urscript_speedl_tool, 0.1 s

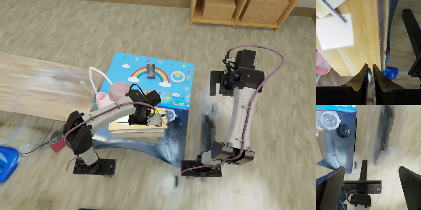R 295 674 416, 2 87 49, 100 0 -3, 87. L -109 853 345, -4 100 2, -8 2 -100, 7. Camera 1086, 2 89 46, 100 -2 0

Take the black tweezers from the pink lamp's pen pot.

speedl(in_tool([0.000, 0.000, 0.000, 0.00, 0.00, 0.00]), a=5) # right
rq_move(0) # right
speedl(in_tool([0.003, -0.022, 0.022, -0.05, -0.04, 0.05]), a=5) # left
rq_move(255) # left
